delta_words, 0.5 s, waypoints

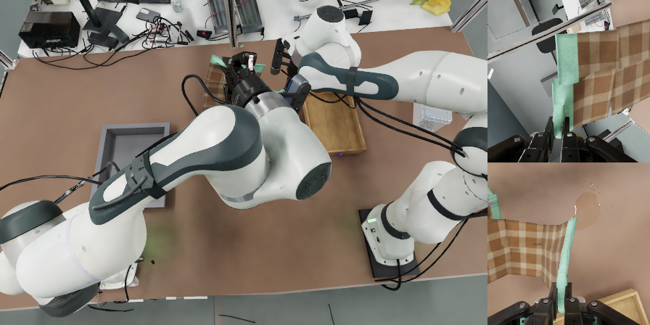R 140 888 645, -19 98 5, 21 -1 98, 12. L -42 510 440, -40 30 87, -29 86 -43, 12. Camera 1201, -1 92 38, 100 1 0

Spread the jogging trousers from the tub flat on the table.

R left 5 up 60 away 37 tipaway 1 ccw 5 close 12 L left 22 down 19 away 52 tipnear 5 ccw 1 tipright 4 close 11
